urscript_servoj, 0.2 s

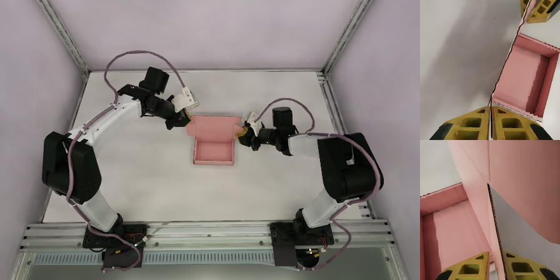R joints 11 97 40 14 -47 -30, 344 -115 80, 35 82 -46, 90 -43 -9, 7. L joints -22 100 81 -43 31 39, 357 66 166, 18 -62 -76, -94 -33 5, 0. Camera -112 -3 852, 49 -1 -87, -1 -100 0
servoj([0.1843, 1.6939, 0.6944, 0.2462, -0.8250, -0.5165]) # right
rq_move(237) # right
servoj([-0.3860, 1.7428, 1.4196, -0.7570, 0.5366, 0.6860]) # left
rq_move(255) # left

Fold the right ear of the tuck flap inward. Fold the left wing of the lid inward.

servoj([0.1850, 1.6905, 0.6904, 0.2475, -0.8243, -0.5158]) # right
rq_move(255) # right
servoj([-0.3867, 1.7428, 1.4209, -0.7592, 0.5360, 0.6859]) # left
